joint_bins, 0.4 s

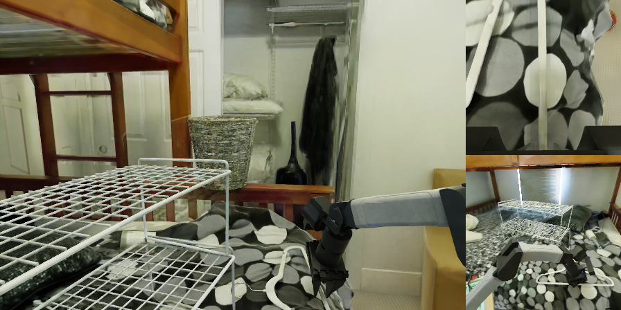R joints -1 139 118 -42 10 28, 546 -18 34, 44 -18 -88, -50 -86 -7, 27. Camera 58 520 512, 85 -50 -18, -50 -86 0

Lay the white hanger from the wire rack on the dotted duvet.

131 109 122 114 129 130 152
